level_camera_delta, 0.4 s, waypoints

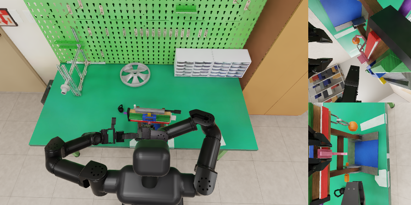R -39 1171 550, 5 82 58, -100 1 8, 27. L -128 1234 517, 96 22 17, 28 -85 -45, 35. Camera 1428, 0 84 54, 100 0 0

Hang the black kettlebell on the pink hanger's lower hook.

R498478488501500501501 L475523536512483514503
